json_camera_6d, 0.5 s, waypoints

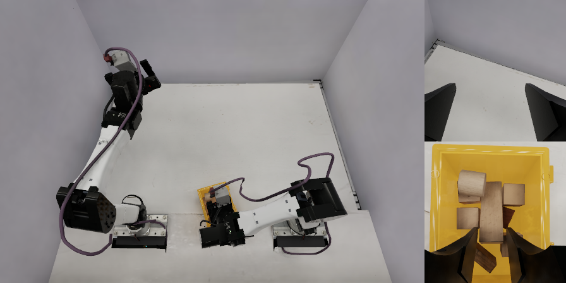R 26 267 899, -22 -31 93, 95 -27 13, 38. L -256 -224 825, -17 -77 61, 95 -30 -11, 92. Camera 963, 0 -50 -87
{"right": {"position": [0.026, 0.267, 0.899], "rotation": [-0.207, -0.913, -0.351, 0.954, -0.267, 0.133], "gripper": 0.038}, "left": {"position": [-0.256, -0.224, 0.825], "rotation": [-0.270, -0.563, -0.781, 0.948, -0.297, -0.113], "gripper": 0.092}}

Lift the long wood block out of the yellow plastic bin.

{"right": {"position": [0.026, 0.267, 0.899], "rotation": [-0.213, -0.911, -0.353, 0.951, -0.276, 0.138], "gripper": 0.000}, "left": {"position": [-0.256, -0.224, 0.825], "rotation": [-0.270, -0.563, -0.781, 0.948, -0.297, -0.113], "gripper": 0.092}}
